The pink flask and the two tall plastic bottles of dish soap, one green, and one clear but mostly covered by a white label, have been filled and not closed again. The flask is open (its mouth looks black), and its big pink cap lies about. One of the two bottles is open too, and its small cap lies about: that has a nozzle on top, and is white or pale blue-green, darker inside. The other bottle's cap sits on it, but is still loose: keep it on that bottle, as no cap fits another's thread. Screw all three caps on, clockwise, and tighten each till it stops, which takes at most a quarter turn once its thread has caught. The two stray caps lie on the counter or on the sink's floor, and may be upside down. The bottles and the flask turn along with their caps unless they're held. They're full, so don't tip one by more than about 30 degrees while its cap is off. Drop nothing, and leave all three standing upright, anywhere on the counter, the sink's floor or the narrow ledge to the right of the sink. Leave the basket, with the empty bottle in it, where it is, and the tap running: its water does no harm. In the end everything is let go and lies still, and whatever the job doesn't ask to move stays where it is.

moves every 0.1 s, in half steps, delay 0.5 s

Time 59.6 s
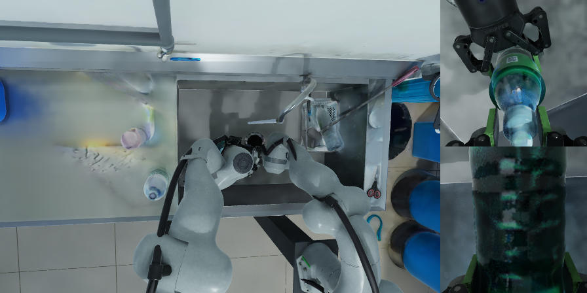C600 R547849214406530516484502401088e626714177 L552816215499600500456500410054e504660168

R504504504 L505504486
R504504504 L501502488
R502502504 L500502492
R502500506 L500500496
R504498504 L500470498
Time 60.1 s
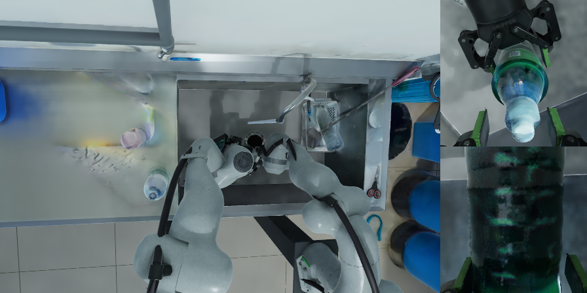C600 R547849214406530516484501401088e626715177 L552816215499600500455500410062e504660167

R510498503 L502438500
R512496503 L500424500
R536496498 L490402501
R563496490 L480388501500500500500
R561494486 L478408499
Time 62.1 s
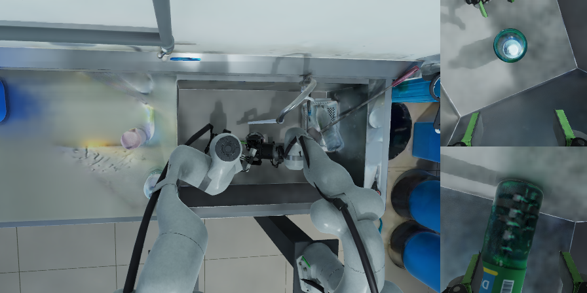C600 R577852211413549499518530406076e630705178 L538774221509599487466491406078e488637146

R556482473537448482500 L431408516491490483500
R554482473537448484495e479456491 L429408514493490484500
R552480473535448484500e481456489 L431408512493490484500
R550480475535446486500 L431408508493488482500
R547478477535446486500 L430410506495488482500
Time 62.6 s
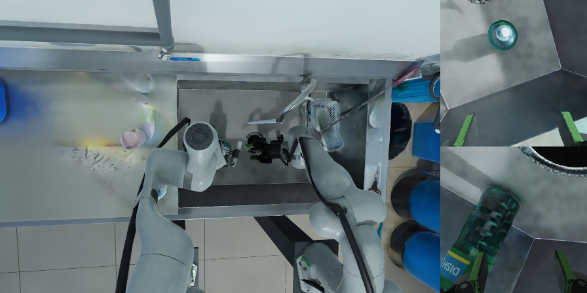C600 R588852209421561490545546424069e627700178 L526761223518596480473485405083e485633139

R545480479535446488500 L426412504495488480500
R543480477535446488500 L424414499497488480500
R542480476533446488500 L422414497497488478500
R540480476533444488500 L420416495499486478500
R537478478533444488500 L420418491499486478500
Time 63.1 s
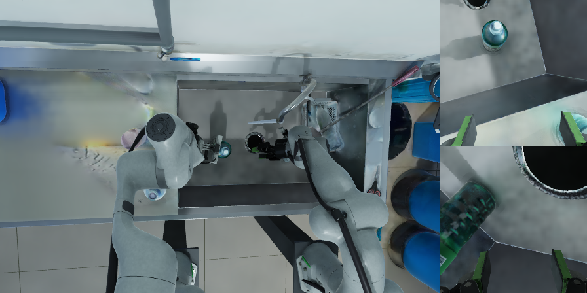C600 R598852207431571484568555451064e624696177 L513748222529592474481479404086e483631134

R537478480533444488500 L419420489501486476500
R537478480531444488500 L419424485501486476500
R537478480531444488500 L417428481504486474500
R537478480529444488500 L415436477506484472500
R537480480529444488500 L415442473506484468500
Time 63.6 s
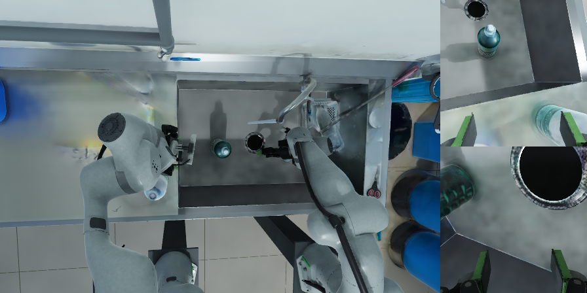C600 R605852205442579482582556485064e621692175 L499736220543586472487475404086e481629129

R539480482527442488500 L414454467508484466500
R541480482527442488500e483466485 L414464463510486465500
R543482483527442486500e485468485 L418484461512486463500
R543482483527442488500 L422502459514488461500
R543482481525442487500 L434530460515488459500
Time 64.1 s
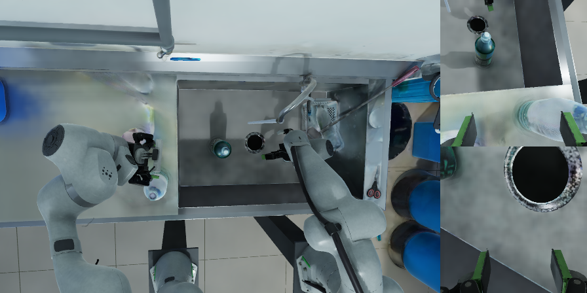C600 R612852204454587483585549521064e617689173 L485727214559577475493474404086e478629125

R545484481525444487500 L444550463517490459500
R549486481523444485500 L456566469517492459500
R551490481523446485500 L464574472516494461500
R557494481523446483500 L471580478516496463500
R561498482523446483500 L477582483516496465500
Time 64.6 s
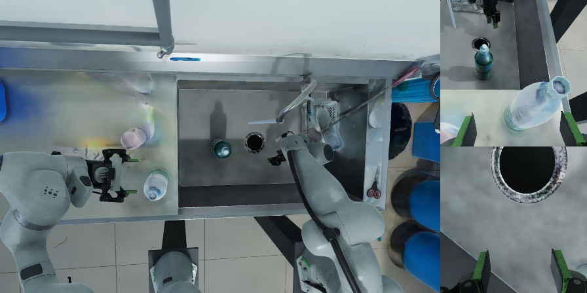C600 R621852203468594486576534555064e615687172 L470725204575564483497478403086e471630123

R567504480521448481500 L481586487518498467500
R573512480519448479500 L485590489518498469500
R551512485511462485500 L484566499515498479500
R543522489509464485500 L486566503515498483500
R534526494509466485500 L484560507515498485500
